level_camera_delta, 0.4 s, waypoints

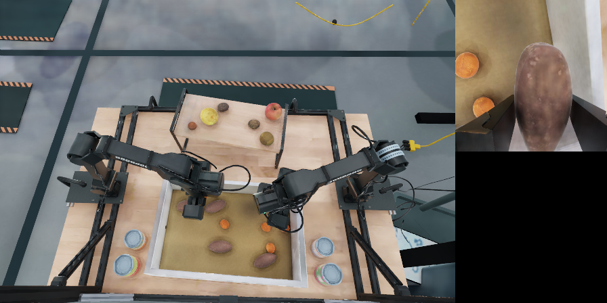R 175 889 261, -2 98 20, 27 -19 94, 39. L -82 889 276, 18 98 3, 12 -5 99, 25. Camera 1013, 0 89 45, 100 0 0

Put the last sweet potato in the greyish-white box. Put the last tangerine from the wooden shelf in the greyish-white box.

R504565479512517497493 L487567404493505479493
